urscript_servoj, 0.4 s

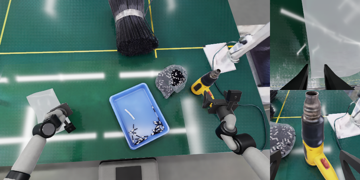R joints -28 76 -49 -97 76 -12 12, 519 -423 200, 91 -7 -40, -8 -100 0, 89. L joints -23 41 -33 -78 -93 -24 -49, 533 336 17, 40 33 -85, -52 85 9, 24. Camera 340 -22 852, 32 -6 -95, -8 -100 3
servoj([-0.4822, 1.3199, -0.8577, -1.6875, 1.3230, -0.2122, 0.2071]) # right
rq_move(4) # right
servoj([-0.3992, 0.7123, -0.5734, -1.3578, -1.6246, -0.4248, -0.8624]) # left
rq_move(187) # left

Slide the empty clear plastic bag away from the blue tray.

rq_move(1) # right
servoj([-0.3251, 0.8906, -0.6263, -1.5445, -1.5669, -0.3636, -0.8600]) # left
rq_move(186) # left
